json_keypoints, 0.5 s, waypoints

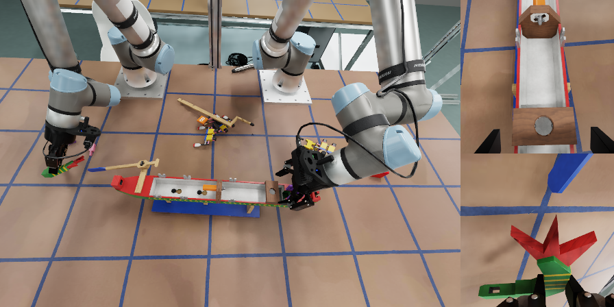R 529 -523 87, 56 -40 -72, 83 31 47, 23. L 621 204 153, -3 -50 -86, -100 6 0, 85. Camera 816 17 706, -50 7 -86, 2 100 6
{"right": {"points": [461.1, -475.5, 173.9, 511.1, -529.9, 77.0, 546.2, -516.7, 97.0]}, "left": {"points": [624.0, 263.7, 256.8, 568.2, 206.6, 153.0, 673.0, 200.5, 153.1]}}

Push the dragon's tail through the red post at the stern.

{"right": {"points": [479.3, -450.3, 242.3, 549.2, -476.3, 147.9, 561.7, -484.1, 161.4]}, "left": {"points": [623.9, 263.7, 256.8, 568.1, 206.6, 153.0, 673.1, 200.5, 153.1]}}
